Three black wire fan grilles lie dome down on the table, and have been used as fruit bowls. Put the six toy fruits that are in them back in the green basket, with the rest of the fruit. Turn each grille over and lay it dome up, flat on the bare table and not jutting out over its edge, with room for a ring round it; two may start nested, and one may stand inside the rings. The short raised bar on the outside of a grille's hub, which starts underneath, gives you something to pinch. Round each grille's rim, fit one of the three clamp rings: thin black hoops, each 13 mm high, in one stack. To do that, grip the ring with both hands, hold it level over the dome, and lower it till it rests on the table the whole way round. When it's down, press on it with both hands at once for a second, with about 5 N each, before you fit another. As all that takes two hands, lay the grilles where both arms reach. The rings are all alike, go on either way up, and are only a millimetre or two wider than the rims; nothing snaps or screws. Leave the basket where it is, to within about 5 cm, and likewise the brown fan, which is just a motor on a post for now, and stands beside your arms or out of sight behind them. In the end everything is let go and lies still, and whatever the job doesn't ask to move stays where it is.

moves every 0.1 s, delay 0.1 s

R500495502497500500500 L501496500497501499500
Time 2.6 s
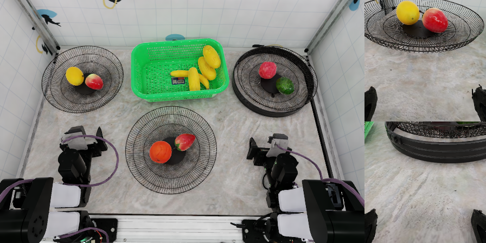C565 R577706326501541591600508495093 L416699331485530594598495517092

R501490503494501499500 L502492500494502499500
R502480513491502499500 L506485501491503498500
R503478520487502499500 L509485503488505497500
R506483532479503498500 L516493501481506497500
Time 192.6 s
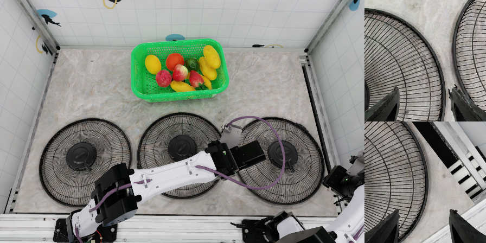C565 R619687282516596523577502437049 L535688310513585552596502473049

R503498500 L499494503502498499500
R502500499 L500501502
L501503502
L501503502
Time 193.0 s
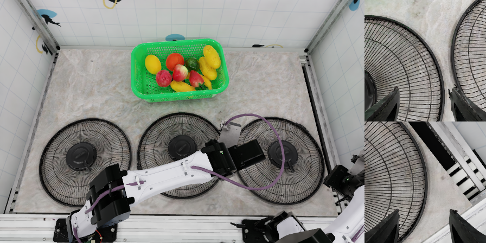C565 R619686282516596523577502437049 L534686311513583554597501474049

L502503501
L502503501
L502503501
L502503501
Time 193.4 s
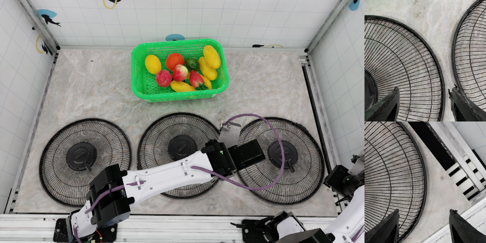C565 R619686282517596523577502437049 L534686311513583554597502474049

L502503501
L502503501
L501503501
L501504501
L500504500
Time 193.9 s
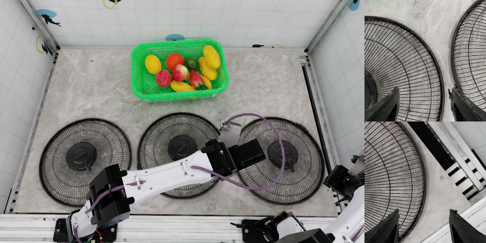C565 R619686282517596523577501437049 L535685311513583554597501474049

L500504500
hold
hold
hold
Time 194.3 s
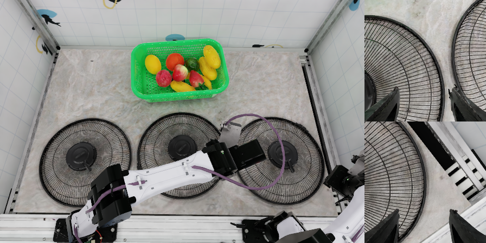C565 R619686282517596523577501437049 L535686311513583554597502474049

hold
hold
hold
hold
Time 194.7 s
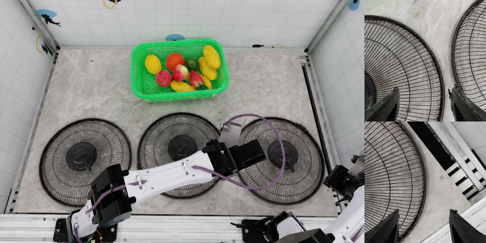C565 R619686282517596523577501437049 L535686311513583554597502474049

hold
hold
hold
hold
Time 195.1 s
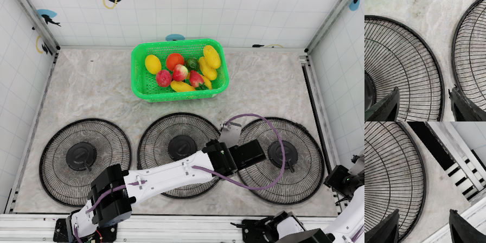C565 R619686282517596523577501437049 L535686311513583554597502474049

hold
hold
hold
hold
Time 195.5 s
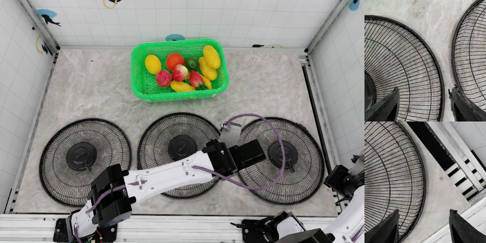C565 R619686282517596523577501437049 L535686311513583554597502474049

done
